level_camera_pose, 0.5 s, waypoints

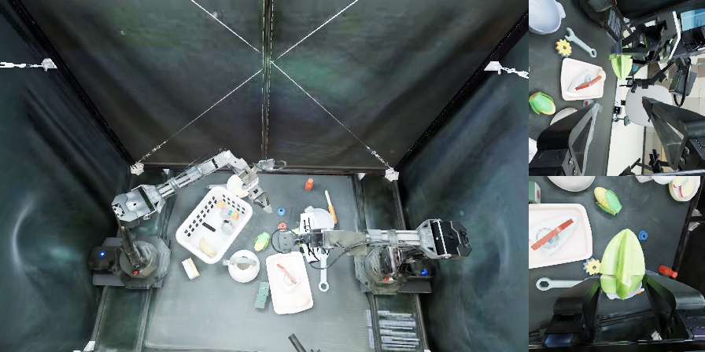R 136 1017 288, -26 92 30, -12 -34 93, 45. L 22 954 362, 63 48 -60, 15 -84 -52, 56. Camera 1248, 1 89 45, 100 -1 0
R534754322474592530488466593045 L506739340563548440515416448056

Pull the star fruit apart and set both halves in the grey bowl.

R534757322477592530487466593028 L515744334565546439512415450055
